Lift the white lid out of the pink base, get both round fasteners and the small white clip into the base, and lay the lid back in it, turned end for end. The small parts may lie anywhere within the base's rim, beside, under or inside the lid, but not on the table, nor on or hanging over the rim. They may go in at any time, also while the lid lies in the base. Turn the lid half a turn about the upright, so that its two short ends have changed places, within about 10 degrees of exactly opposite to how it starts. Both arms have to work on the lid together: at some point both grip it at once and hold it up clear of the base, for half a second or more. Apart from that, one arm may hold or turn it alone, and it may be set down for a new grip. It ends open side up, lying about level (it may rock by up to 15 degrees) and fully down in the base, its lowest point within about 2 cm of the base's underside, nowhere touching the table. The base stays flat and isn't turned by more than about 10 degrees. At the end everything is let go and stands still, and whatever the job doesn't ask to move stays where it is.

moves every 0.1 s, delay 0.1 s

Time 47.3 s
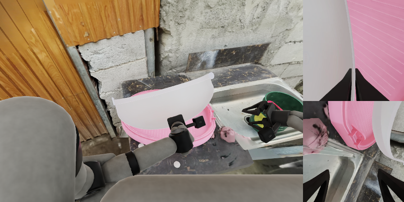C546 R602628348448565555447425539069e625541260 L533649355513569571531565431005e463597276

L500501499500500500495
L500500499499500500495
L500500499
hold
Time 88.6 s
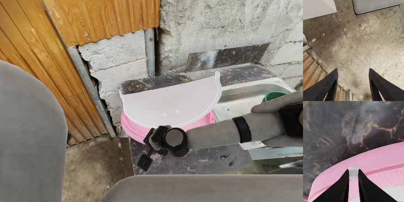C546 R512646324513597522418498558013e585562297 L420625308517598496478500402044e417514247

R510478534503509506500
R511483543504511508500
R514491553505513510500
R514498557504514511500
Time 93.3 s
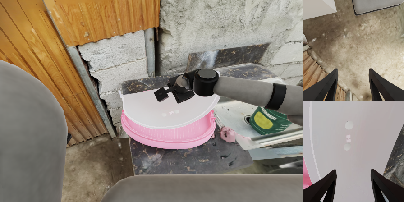C546 R530619369493593535459465584049e598554293 L420625308517598496478500402044e417514247

hold
hold
hold
hold
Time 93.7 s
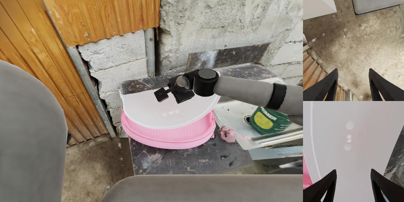C546 R530619368493593535459465584049e598554293 L420625308517598496478500402044e417514247

hold
hold
hold
hold
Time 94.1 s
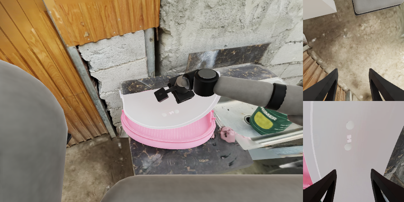C546 R530619368493593535459465584049e598554293 L420625308517598496478500402044e417514247

hold
hold
hold
hold
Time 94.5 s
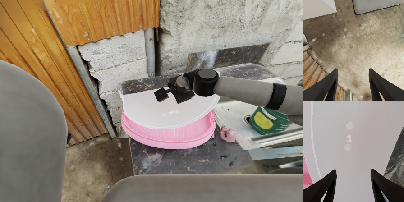C546 R530619368493593535459466585049e598554293 L420625308517598496478500402044e417514247

done
